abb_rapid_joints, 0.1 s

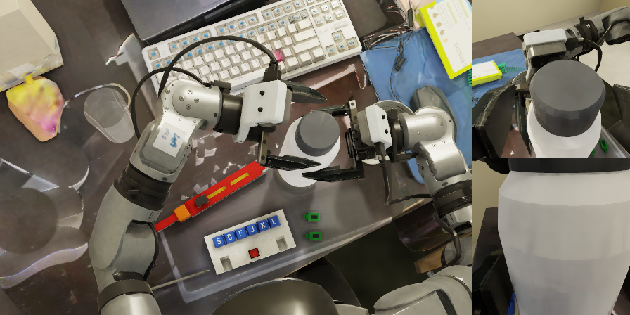R joints -16 -46 6 12 48 -7 80, 251 -124 173, 17 99 -2, 99 -17 -2, 72. L joints -78 19 -39 23 -37 27 -71, 254 -127 250, -40 -88 -26, -91 41 2, 79. Camera 108 26 984, 19 -6 -98, -30 -95 0
T_ROB_R: MoveAbsJ [-16.3,-45.8,6.3,12.1,48.2,-7.1,80.2], vmax, fine, tool0;
T_ROB_R: g_MoveTo 72.3;
T_ROB_L: MoveAbsJ [-77.7,18.9,-38.8,22.8,-36.7,27.3,-71.3], vmax, fine, tool0;
T_ROB_L: g_MoveTo 79.4;

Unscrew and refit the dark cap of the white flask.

T_ROB_R: g_MoveTo 60.2;
T_ROB_L: MoveAbsJ [-77.2,18.6,-39.0,21.3,-36.8,28.0,-69.9], vmax, fine, tool0;
T_ROB_L: g_MoveTo 79.5;
